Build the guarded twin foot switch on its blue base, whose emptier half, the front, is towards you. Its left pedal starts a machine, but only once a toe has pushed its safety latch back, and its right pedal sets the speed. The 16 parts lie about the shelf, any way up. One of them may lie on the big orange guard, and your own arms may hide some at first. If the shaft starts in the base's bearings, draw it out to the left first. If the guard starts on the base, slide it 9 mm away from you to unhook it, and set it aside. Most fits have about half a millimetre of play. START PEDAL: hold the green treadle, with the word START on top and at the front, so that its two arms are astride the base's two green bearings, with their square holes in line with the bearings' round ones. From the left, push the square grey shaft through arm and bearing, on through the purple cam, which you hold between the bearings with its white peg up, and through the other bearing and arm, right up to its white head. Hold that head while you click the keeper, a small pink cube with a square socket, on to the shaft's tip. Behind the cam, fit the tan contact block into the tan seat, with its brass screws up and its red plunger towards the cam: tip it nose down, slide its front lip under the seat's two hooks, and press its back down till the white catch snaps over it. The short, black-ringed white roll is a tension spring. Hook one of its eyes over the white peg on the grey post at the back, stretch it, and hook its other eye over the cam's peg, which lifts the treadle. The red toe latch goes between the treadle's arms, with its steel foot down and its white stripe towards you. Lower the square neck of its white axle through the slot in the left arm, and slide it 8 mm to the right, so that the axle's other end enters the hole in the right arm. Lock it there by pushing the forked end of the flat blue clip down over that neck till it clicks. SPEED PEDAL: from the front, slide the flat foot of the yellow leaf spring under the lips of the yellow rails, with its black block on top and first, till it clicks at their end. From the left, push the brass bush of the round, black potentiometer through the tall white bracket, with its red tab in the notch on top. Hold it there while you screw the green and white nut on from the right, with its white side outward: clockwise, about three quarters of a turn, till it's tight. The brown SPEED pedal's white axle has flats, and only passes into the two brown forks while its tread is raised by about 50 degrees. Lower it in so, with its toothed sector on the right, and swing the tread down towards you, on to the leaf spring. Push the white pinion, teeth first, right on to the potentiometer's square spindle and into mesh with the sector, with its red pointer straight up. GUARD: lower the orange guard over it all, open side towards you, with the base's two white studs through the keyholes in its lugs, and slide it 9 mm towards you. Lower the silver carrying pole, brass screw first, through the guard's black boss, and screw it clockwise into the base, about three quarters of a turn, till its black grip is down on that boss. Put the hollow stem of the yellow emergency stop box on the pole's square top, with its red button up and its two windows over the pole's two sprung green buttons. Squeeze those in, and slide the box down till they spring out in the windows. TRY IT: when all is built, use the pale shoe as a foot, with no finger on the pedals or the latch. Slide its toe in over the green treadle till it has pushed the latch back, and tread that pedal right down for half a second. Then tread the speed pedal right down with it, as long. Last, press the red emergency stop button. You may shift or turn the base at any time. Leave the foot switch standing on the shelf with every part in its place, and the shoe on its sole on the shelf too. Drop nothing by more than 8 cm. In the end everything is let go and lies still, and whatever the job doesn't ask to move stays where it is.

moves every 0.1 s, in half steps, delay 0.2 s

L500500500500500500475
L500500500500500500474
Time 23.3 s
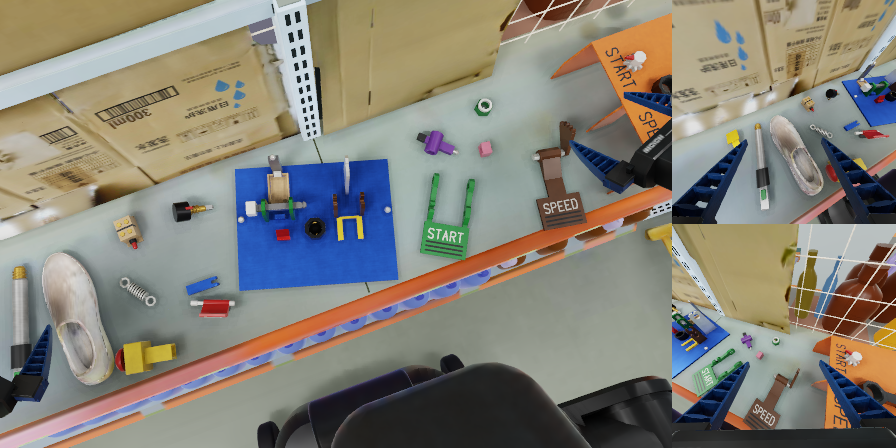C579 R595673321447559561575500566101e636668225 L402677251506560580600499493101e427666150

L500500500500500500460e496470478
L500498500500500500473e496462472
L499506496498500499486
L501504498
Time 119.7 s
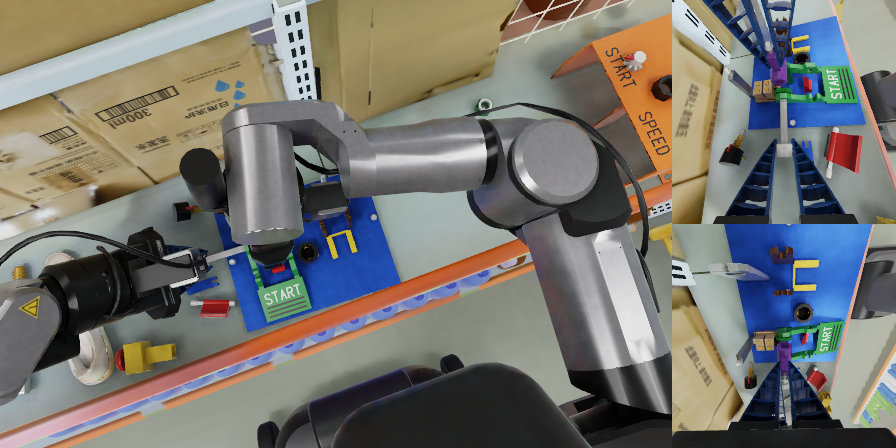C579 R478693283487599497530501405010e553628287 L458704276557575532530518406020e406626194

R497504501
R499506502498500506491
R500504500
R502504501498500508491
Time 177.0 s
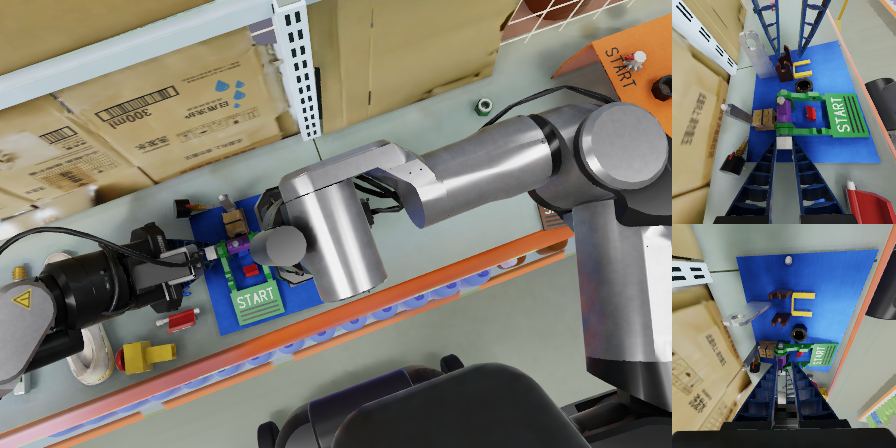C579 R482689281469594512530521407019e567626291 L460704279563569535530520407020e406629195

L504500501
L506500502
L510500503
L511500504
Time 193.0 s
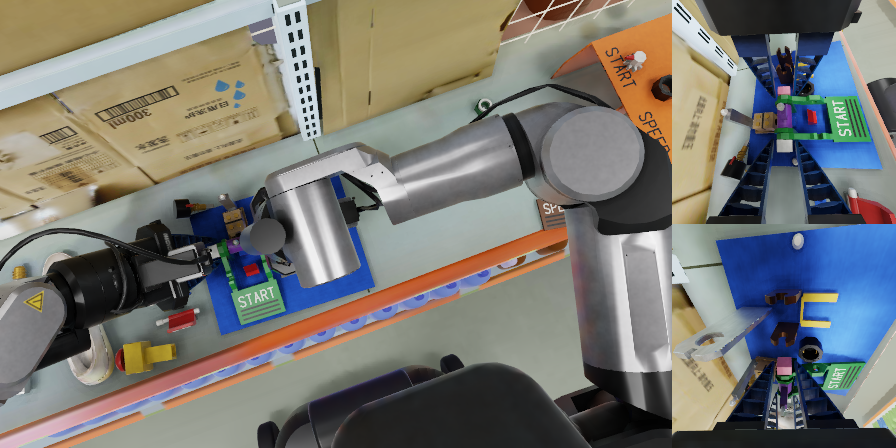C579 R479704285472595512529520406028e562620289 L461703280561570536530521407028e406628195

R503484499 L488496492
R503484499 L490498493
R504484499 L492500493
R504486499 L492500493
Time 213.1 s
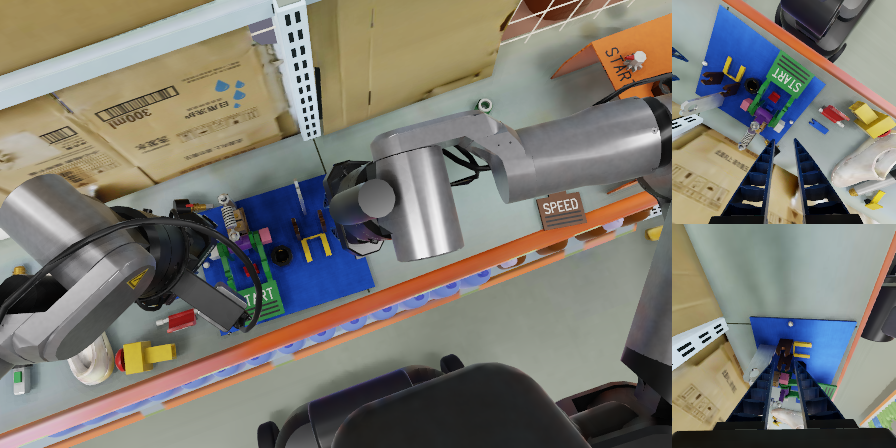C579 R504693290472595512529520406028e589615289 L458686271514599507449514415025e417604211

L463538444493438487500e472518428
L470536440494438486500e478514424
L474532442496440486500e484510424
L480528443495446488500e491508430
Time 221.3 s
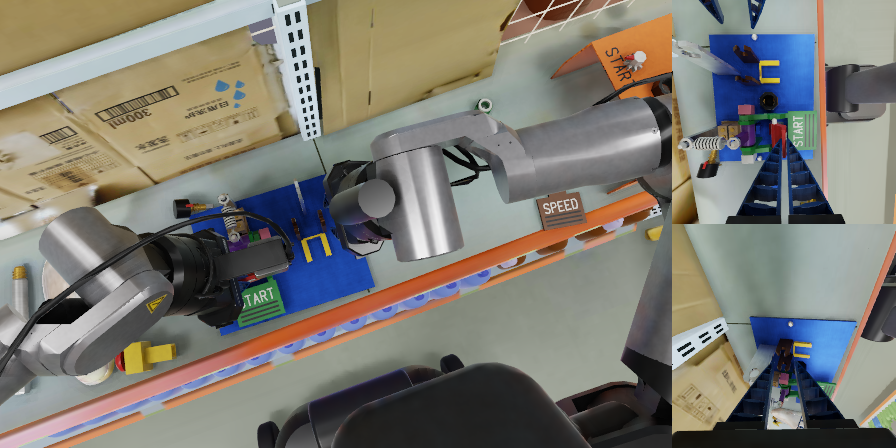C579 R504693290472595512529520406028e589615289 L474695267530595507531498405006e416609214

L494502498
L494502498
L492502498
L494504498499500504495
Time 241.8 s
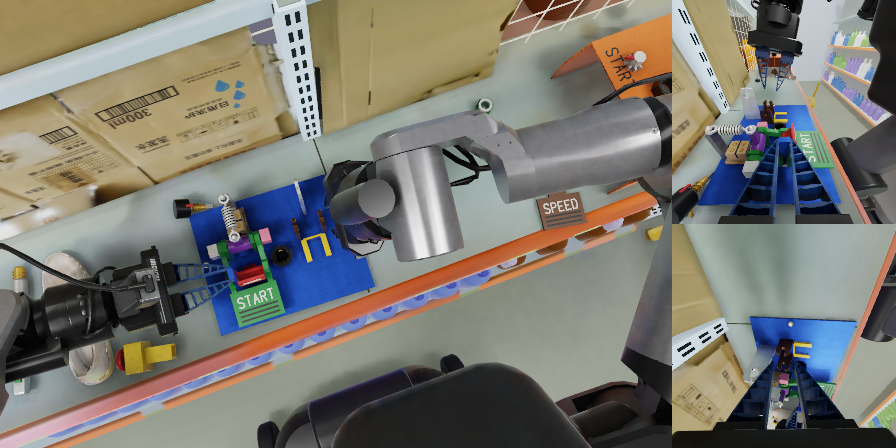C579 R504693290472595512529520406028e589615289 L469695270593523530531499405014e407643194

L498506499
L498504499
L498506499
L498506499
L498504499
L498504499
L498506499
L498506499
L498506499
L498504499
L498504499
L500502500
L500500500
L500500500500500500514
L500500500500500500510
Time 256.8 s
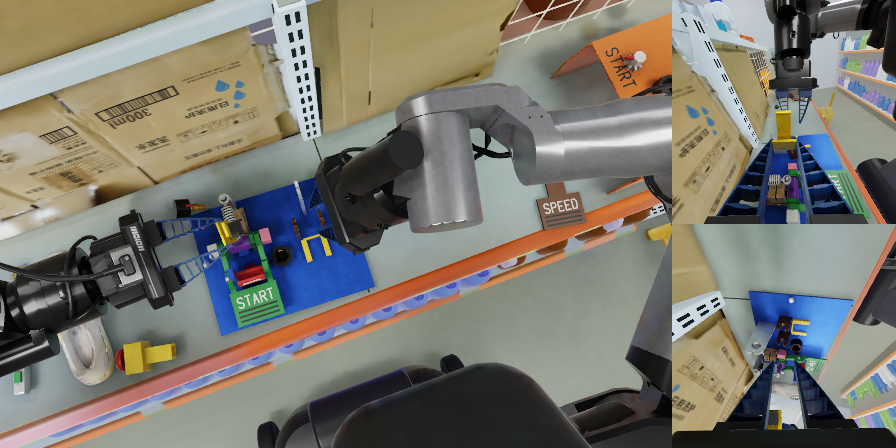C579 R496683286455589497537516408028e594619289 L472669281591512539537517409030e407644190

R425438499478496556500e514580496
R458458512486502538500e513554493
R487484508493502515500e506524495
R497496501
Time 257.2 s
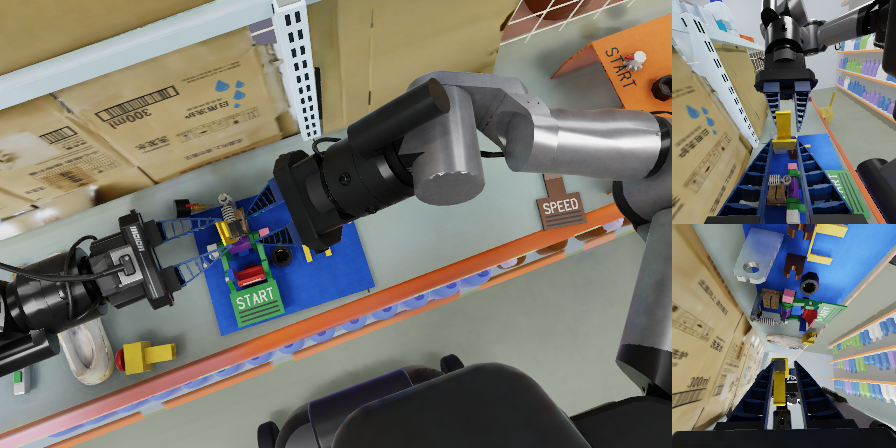C579 R477670283424561480538517409028e596634289 L472669281591512539537517409030e407644190

hold
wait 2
R496500499499498502506
R492500498496496505506
R490500497496496505500
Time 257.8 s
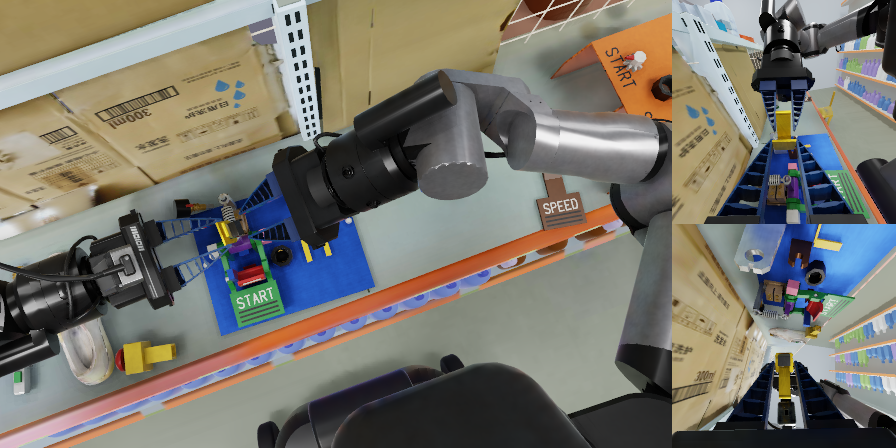C579 R477670283423560479538517409029e596637289 L472669281591512539537517409030e407644190

R492504500
R492504500
R492506498
R492506498
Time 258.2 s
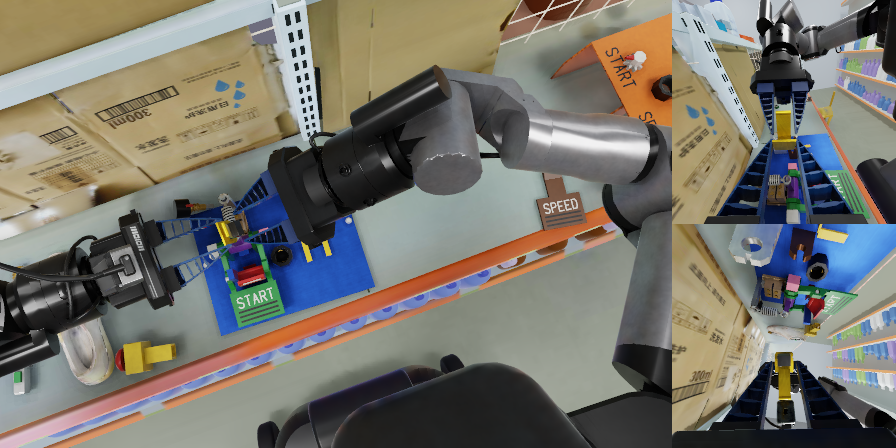C579 R475670283422558477539516409033e595639289 L472669281591512539537517409030e407644190

R492506498
R492506500
R492504498
R496502499500500500466
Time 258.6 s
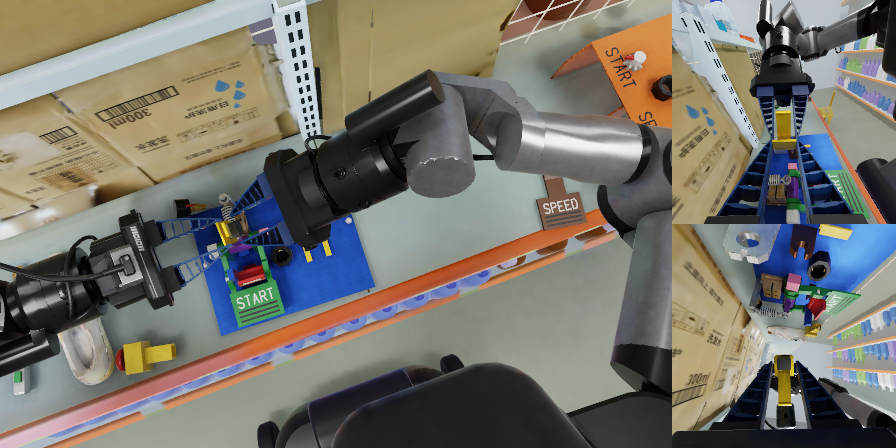C579 R474671282422558477539516409033e594640289 L472669281591512539537517409030e407644190

R498500499500500500466
R498498499500500500480
R498498499500500500481
R498498499500500500481
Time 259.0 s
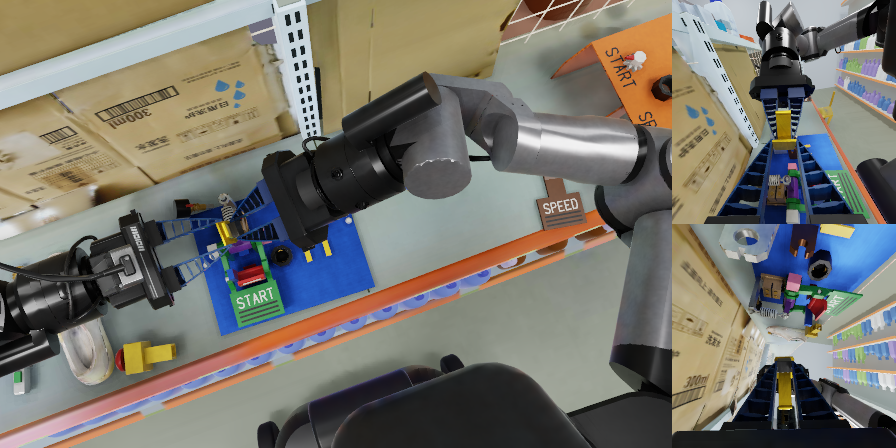C579 R473672282422558477539516409019e593640289 L472669280591512539537517409030e407644190

R498498499500500500481
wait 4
L500500500500500500514
L500500500500500500512
L500500500500500500510
hold
hold
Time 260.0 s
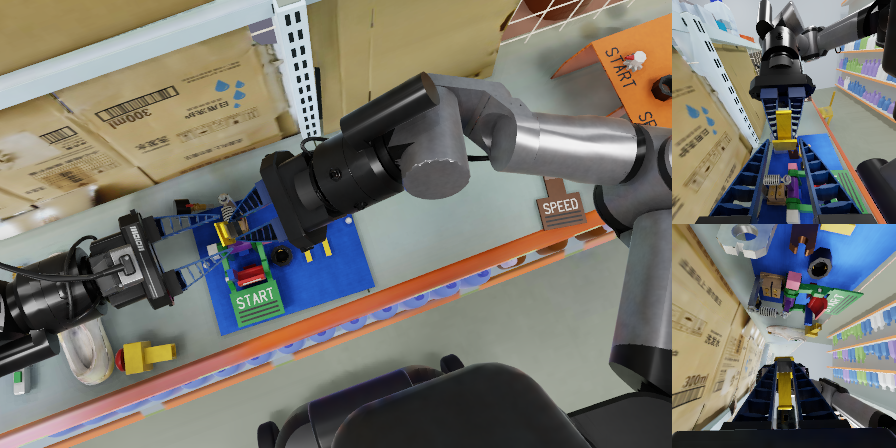C579 R473672282422558476539516409019e593640289 L472669281591512539537517409041e407644190

hold
L496500499
L492500498
L490500497
L489498496
L489498496
L489498496
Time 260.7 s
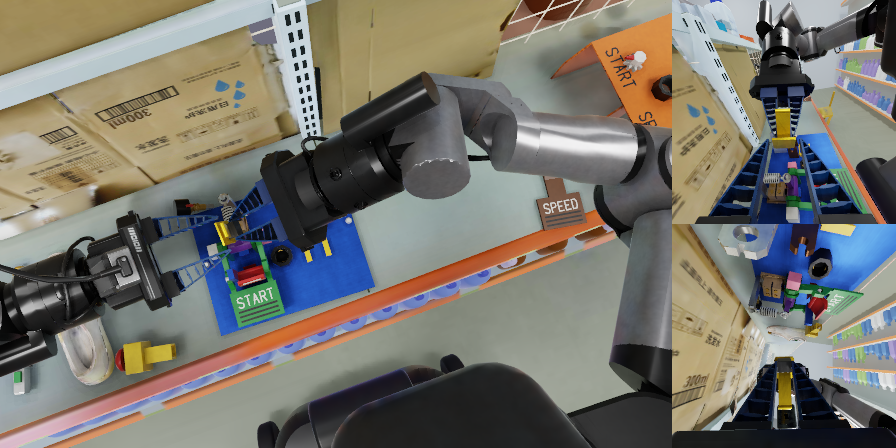C579 R473672282422558477539516409019e593640289 L470669280591512539537517409041e407644189

L490498497
L490498497
L489498496
L489500496
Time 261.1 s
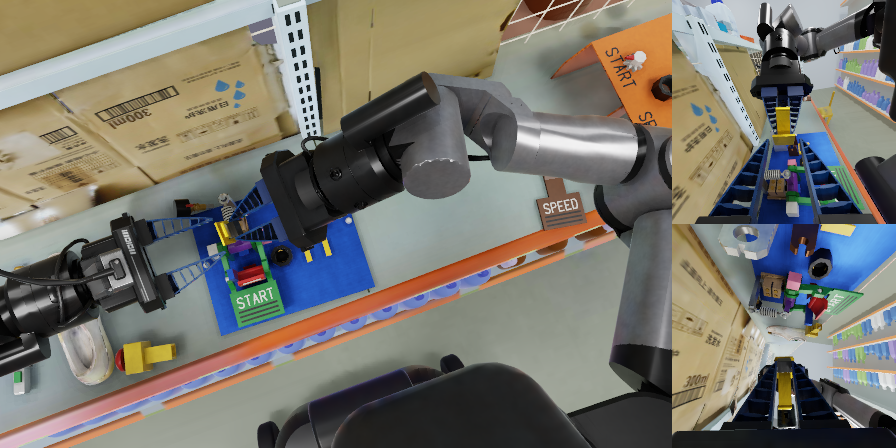C579 R473672282422558477539516409019e593640289 L469669279591512539537517409041e407643189

L489500496
L492498498
L496498499
hold
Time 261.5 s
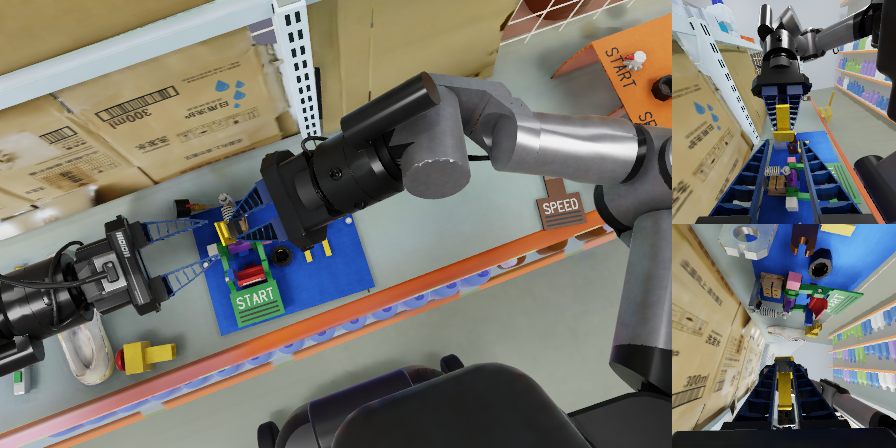C579 R473672282422558477539516409019e593640289 L467669279591512539537517409041e407643188

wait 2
R504510495508492496490e495496503
R514534481528474486490e479486506
R528558471548454475490e461474511
R542566471558438468490e448462511
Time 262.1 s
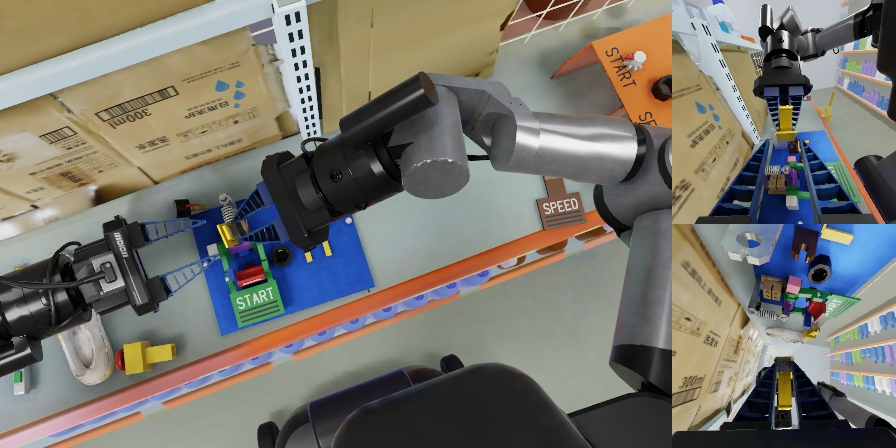C579 R474674281425561476544520413019e592639289 L467669279591512539537517409041e407643188

R553562485559434464490e445458510
R550546501550442467490e452460506
R532526506532462479490e468472502
R511508505513486492490e487488500
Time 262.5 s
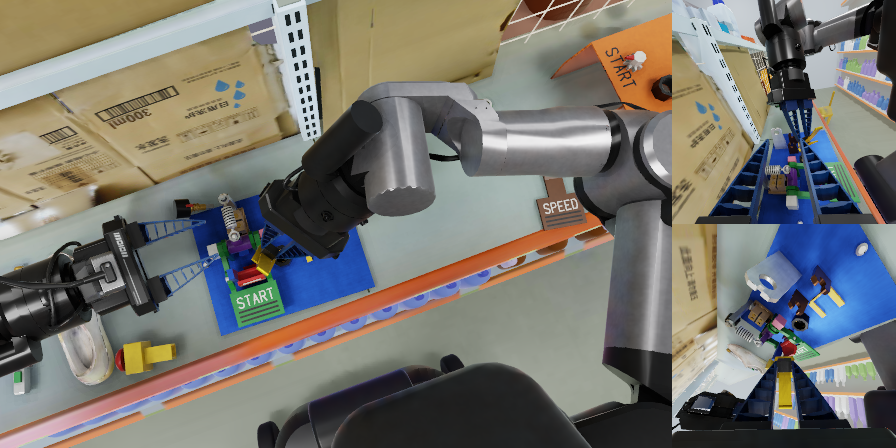C579 R486688277456587479584533457019e583632291 L467669279591512539537517409041e407643188

hold
hold
hold
hold
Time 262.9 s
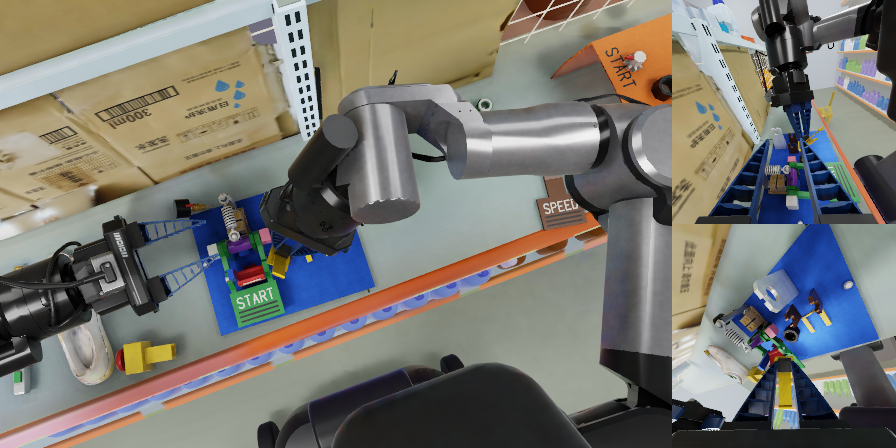C579 R487689278460590482588532464019e579629292 L467669279591512539537517409041e407643188

R505516489508490494490e487496500
R527550469532464479490e456482499
R551580457558438462490e422466494
R563578474573424456490e405454489
R559556498571428459490e411454483
R539528510548452473490e440466483
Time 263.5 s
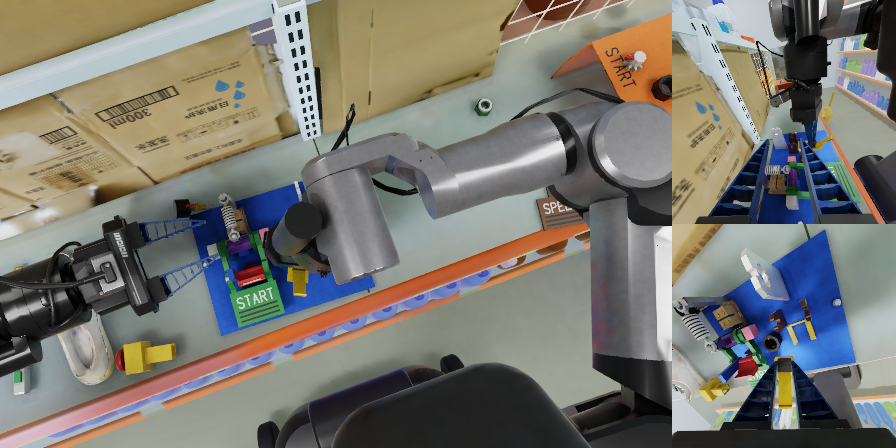C579 R496702273484598507598515508019e569625291 L467669279591512539537517409041e407643188

R517508505520480490490e475484492
R505500504505494497490
hold
hold
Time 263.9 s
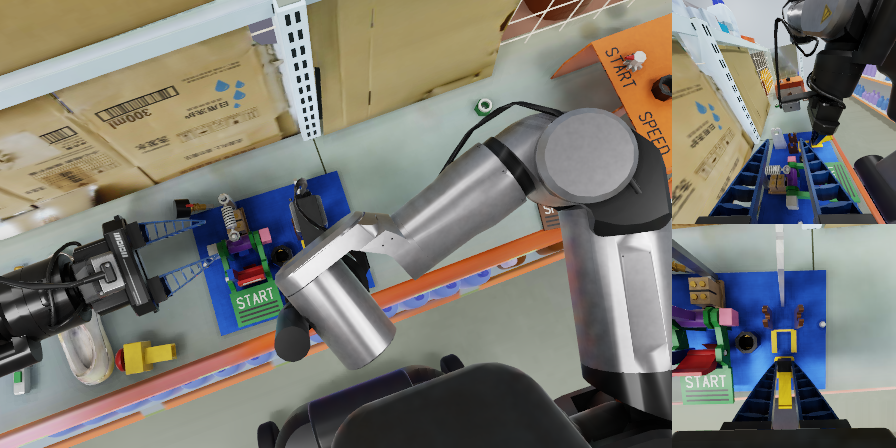C579 R501706274492596525595500530019e560620289 L467669279591512539537517409041e407643188

hold
R500500500502502501490
hold
R501506498
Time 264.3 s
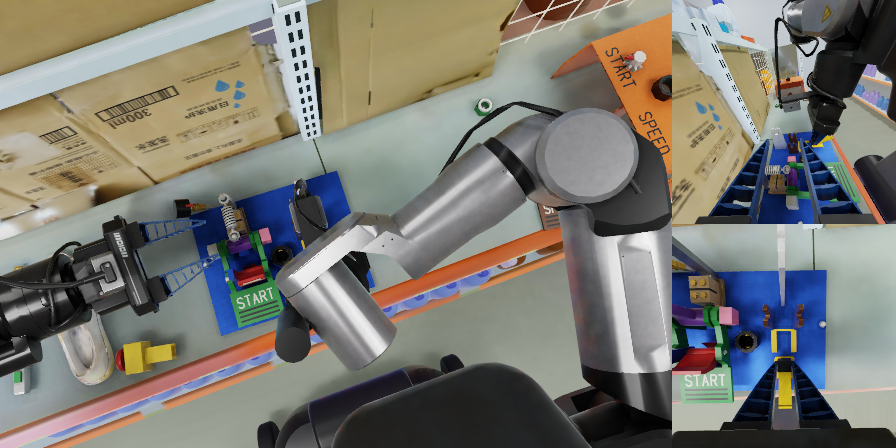C579 R501706274492596525595500531019e560620289 L467669279591512539537517409041e407643188

R500510500
R501510498
R501512498
R501512498
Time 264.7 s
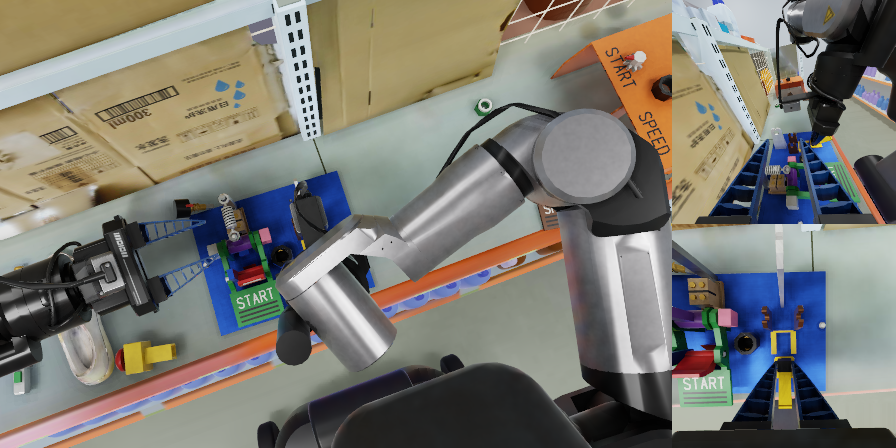C579 R501706275492596526595500530020e559620289 L467669279591512539537517409041e407643188

R501512498
R501510498
R499506502
R499504504
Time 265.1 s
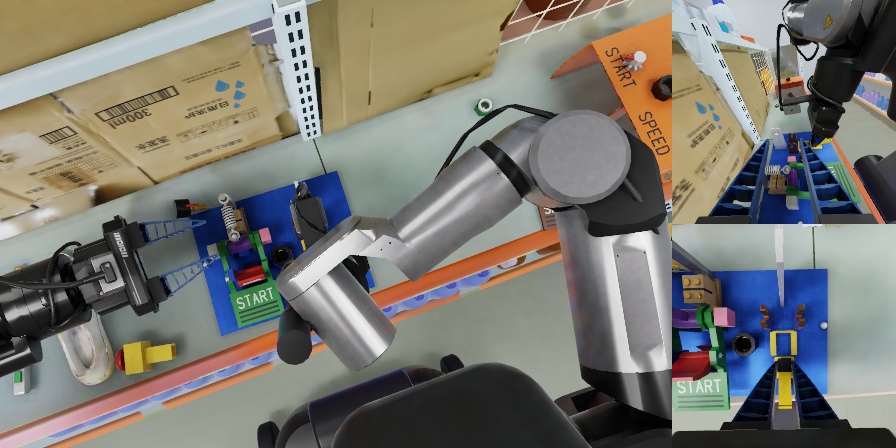C579 R501708275492596526595500530020e559621289 L467669279591512539537517409041e407643188

R498502506
R498502508
R497502510
R497500510
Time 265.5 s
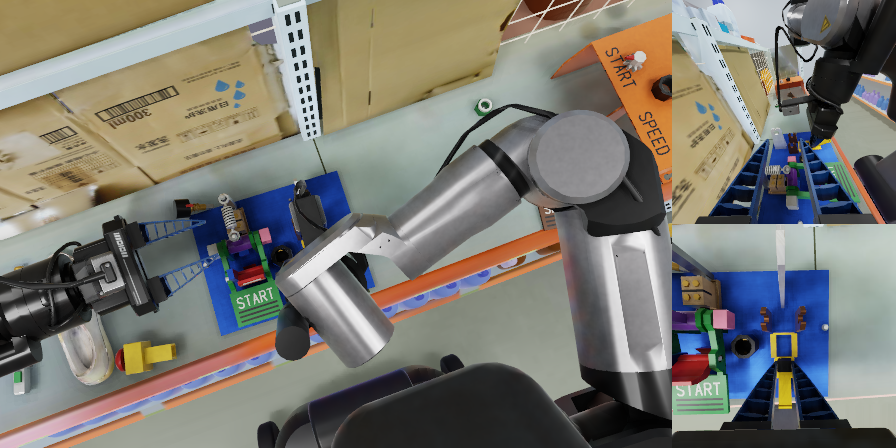C579 R500709276492596526595500531020e559622289 L467669279591512539537517409041e407643188

R497500510
R497500510
R498500508
hold
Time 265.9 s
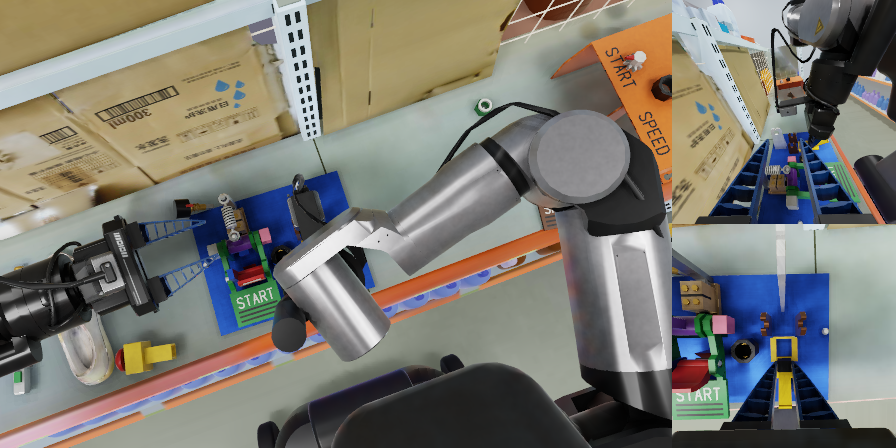C579 R500709277492596526595500530020e560622289 L467669279591512539537517409041e407643188

hold
hold
R498500506
R497500510
R496500511
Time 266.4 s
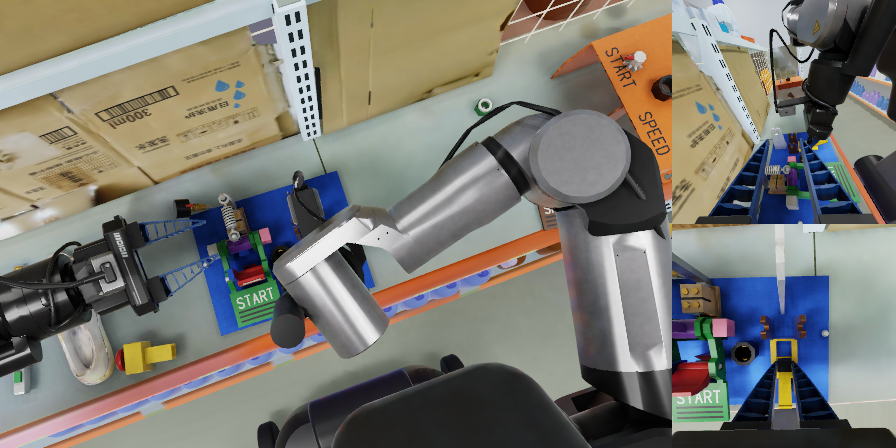C579 R500709278492596526595500530020e560622289 L467669279591512539537517409041e407643188

R496500511
R497500510
R498500508
R497500510
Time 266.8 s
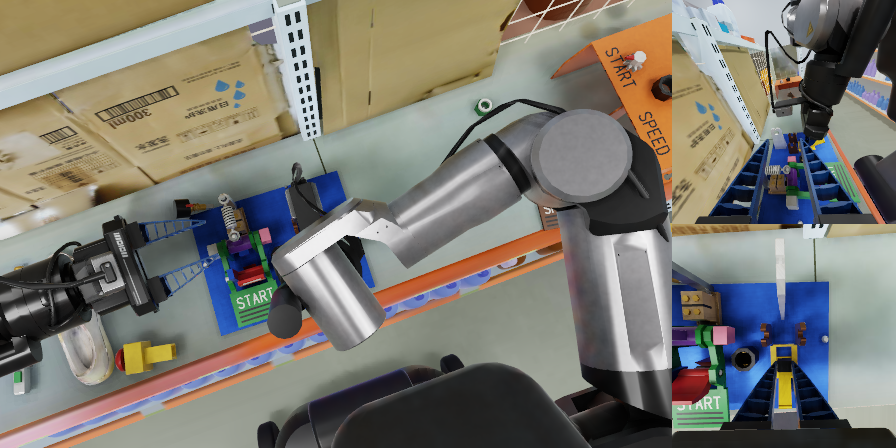C579 R499709280492596526595500530020e560622289 L467669279591512539537517409041e407643188

R497500510
R498500508
R498500508
R497500510
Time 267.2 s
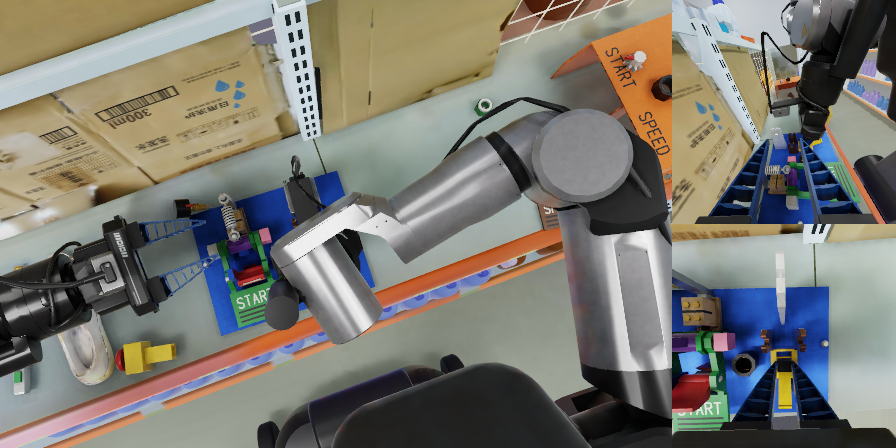C579 R498709282492596526595500530020e560622289 L467669279591512539537517409041e407643188

R496500511
R496500511
R498500508
R499500504
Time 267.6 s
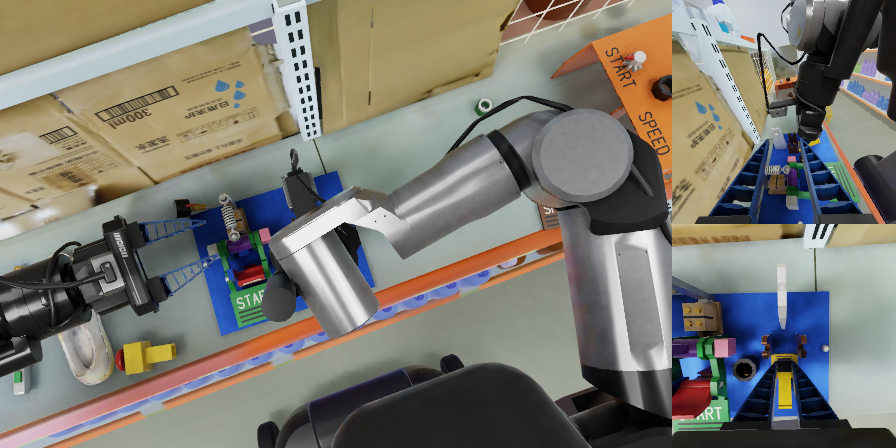C579 R498709284492596526595500530020e560622289 L467669279591512539537517409041e407643188

R499500504
R499500504
R499500504
R499500504
R499500504
R499500504
R499500504
R499500504
R499500504
R499500504
R499500504
R499500504
R499500502
R500500500
R500500500500500500514
R500500500500500500509
R500500500500500500507
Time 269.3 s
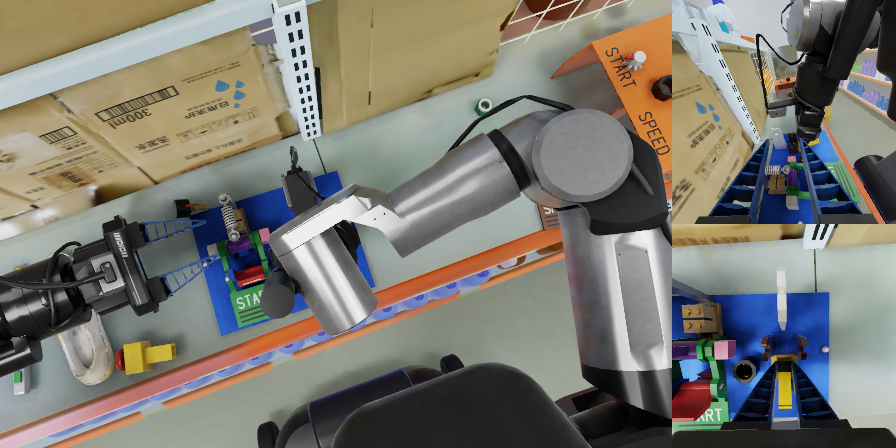C579 R498709284492596526595500530020e560622289 L467669279591512539537517409041e407643188

hold
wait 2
R502490494
R502478492
R500470492
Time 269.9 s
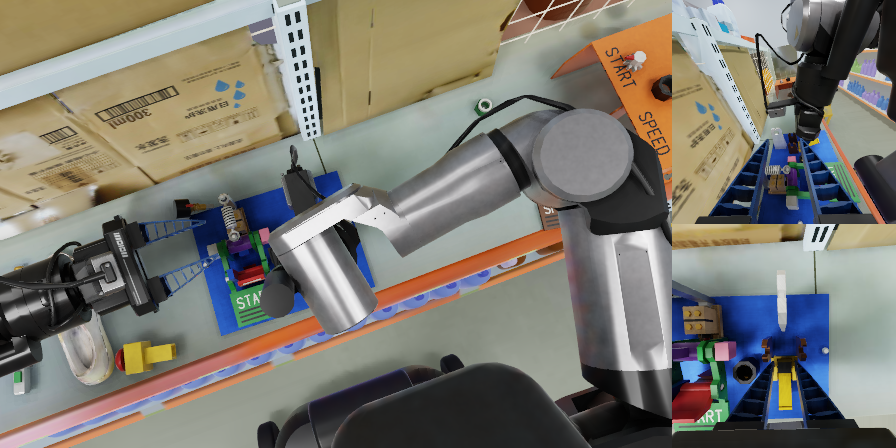C579 R498708284492596525595500530029e561622289 L467669279591512539537517409041e407643188

R500476494
R499488497
hold
hold
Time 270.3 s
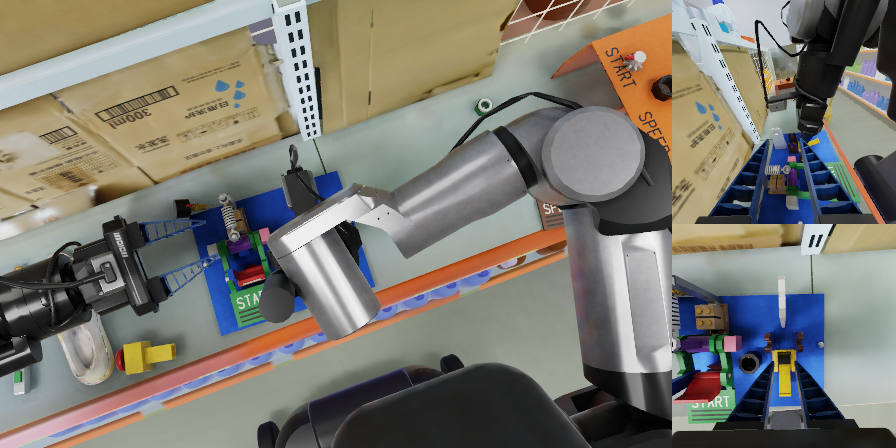C579 R498704282492596526595500530029e561620289 L467669279591512539537517409041e407643188

hold
R508486500497506501500e510490501
R529456503494524505500e535470503
R549420505493544510500e563450499
R559402500491552514500e581440494
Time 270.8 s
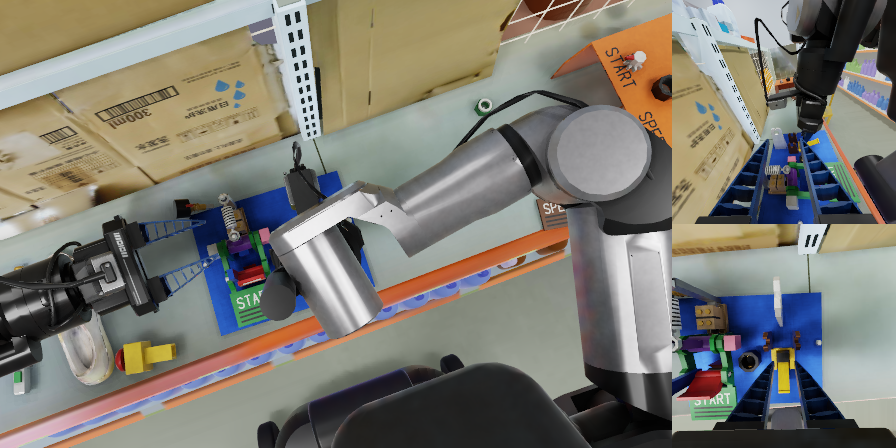C579 R500702282493597524597501525029e563618289 L467669279591512539537517409041e407643188

R556408495491546514500e579444489
R539438495495530509500e554462490
R516472501501512504500e523484495
R504494499
